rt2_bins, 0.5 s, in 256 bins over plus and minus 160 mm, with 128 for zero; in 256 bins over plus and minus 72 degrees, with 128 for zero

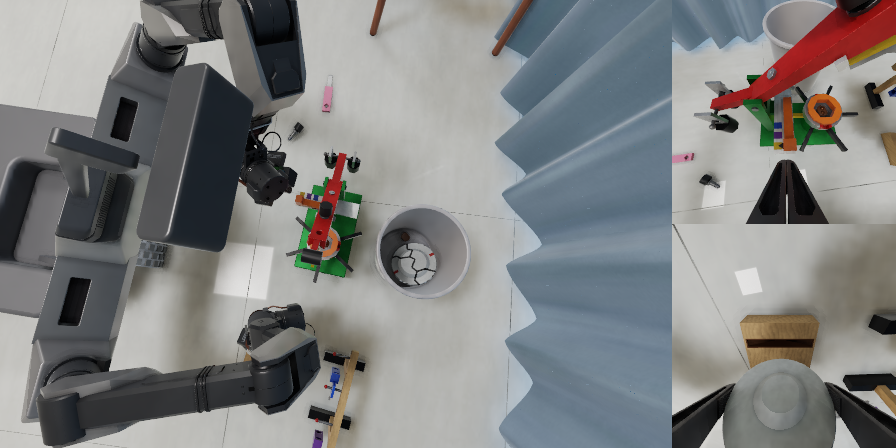R 201 -300 115, -7 -49 -87, 99 -15 0, 84. L 223 103 299, 37 -3 -93, -10 -100 0, 0. Camera 365 -89 1080, -2 16 -99, 99 15 0

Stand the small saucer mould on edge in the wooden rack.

0 127 127 118 127 129 128 140 118 124 123 129 131 130 255
